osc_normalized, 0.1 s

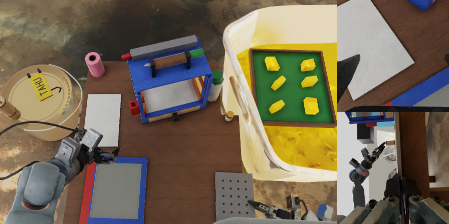R 212 -174 3, 38 92 1, 0 1 -100, 5. L 384 285 65, 61 -30 -73, -48 -88 -4, 101. Camera 94 79 969, 40 1 -92, 4 -100 0

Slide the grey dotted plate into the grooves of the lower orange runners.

[0.000, 0.000, 0.000, 0.000, 0.000, 0.000, 1.00, 0.113, 0.008, -0.025, 0.013, 0.043, 0.140, -1.00]
